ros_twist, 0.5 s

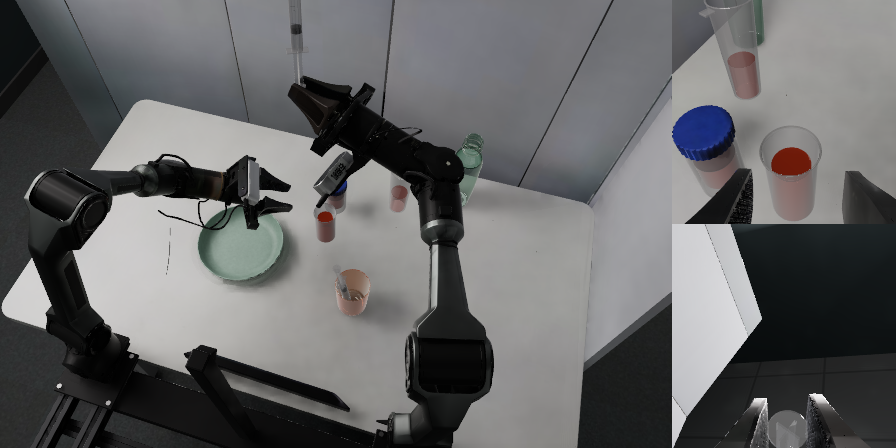R 320 -24 549, 22 94 25, -96 16 24, 17. L 376 56 173, 36 -82 -45, -91 -41 1, 37. Camera -209 -231 1119, 50 15 -85, 29 -96 0

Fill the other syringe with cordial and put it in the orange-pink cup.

right_twist: {linear: {x: -0.005, y: -0.001, z: 0.016}, angular: {x: -0.02, y: -0.16, z: -0.02}}
right_gripper: {position: 0.000}
left_twist: {linear: {x: -0.001, y: -0.001, z: 0.002}, angular: {x: -0.01, y: 0.00, z: 0.00}}
left_gripper: {position: 0.038}
